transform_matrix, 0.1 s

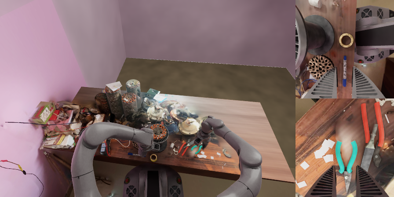R 548 -386 31, 6 -6 -100, 75 66 0, 55. L 454 65 110, 18 9 -98, -98 14 -17, 40. Camera -44 8 1221, 68 2 -73, 0 -100 -2
right matrix: -0.656 0.752 0.059 0.548 0.749 0.659 -0.065 -0.386 -0.087 0.002 -0.996 0.031; gripper: 0.055
left matrix: -0.123 -0.975 0.185 0.454 -0.986 0.140 0.086 0.065 -0.110 -0.172 -0.979 0.110; gripper: 0.040

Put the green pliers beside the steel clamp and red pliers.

right matrix: -0.656 0.752 0.057 0.548 0.749 0.659 -0.067 -0.387 -0.088 -0.002 -0.996 0.025
left matrix: -0.122 -0.975 0.185 0.454 -0.986 0.140 0.086 0.064 -0.110 -0.172 -0.979 0.110
